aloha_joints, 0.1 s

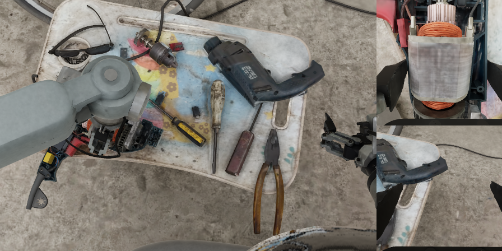R joints -79 36 16 137 61 -32 40, 419 -207 162, 80 13 -59, 18 -98 2, 92. L joints 7 -36 47 -108 -148 -40 -84, 374 256 21, 3 16 -99, 96 -27 -1, 80. Camera 115 60 974, 29 3 -96, 11 -99 0
[0.126, -0.624, 0.820, -1.889, -2.584, -0.705, -1.471, 0.87, -1.386, 0.623, 0.283, 2.398, 1.073, -0.562, 0.696, 1.00]

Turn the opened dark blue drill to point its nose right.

[0.111, -0.628, 0.842, -1.880, -2.595, -0.712, -1.446, 0.42, -1.386, 0.623, 0.283, 2.398, 1.073, -0.562, 0.696, 1.00]
